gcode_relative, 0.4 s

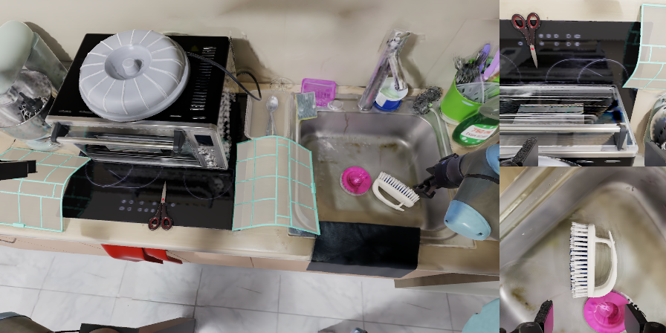R 537 -484 238, 26 1 -97, -76 62 -20, 63. L 373 452 573, 48 2 -88, 0 100 2, 87. Camera 185 -32 1038, 41 7 -91, 8 -100 -4

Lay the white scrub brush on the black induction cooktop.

T1 G91 G1 X22.3 Y-4.1 Z-101.4 A0.1 B-0.4 C0.7 S62.7
